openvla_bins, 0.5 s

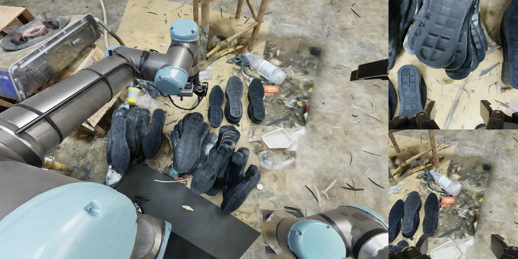R 413 -121 393, 6 -14 99, 100 5 -6, 88. L -16 -131 723, 3 40 91, -100 -7 6, 67. Camera 762, -3 -40 -91

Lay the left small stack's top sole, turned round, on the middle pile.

128 128 128 128 128 128 255 185 142 164 128 127 125 197
